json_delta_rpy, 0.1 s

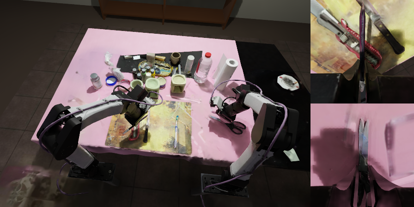R 335 -339 21, 10 32 -94, 94 -35 -2, 18. L 238 138 69, 18 -22 -96, -66 -75 5, 8. Camera -101 20 845, 52 3 -85, 10 -99 2

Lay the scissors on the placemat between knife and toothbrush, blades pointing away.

{"right": {"position": {"x": 1.2, "y": -0.4, "z": 6.8}, "rotation": {"roll": 0.0, "pitch": -0.2, "yaw": 0.0}, "grip": 0.00}, "left": {"position": {"x": -0.5, "y": -8.3, "z": 0.3}, "rotation": {"roll": 0.2, "pitch": 0.0, "yaw": 1.0}, "grip": 0.00}}
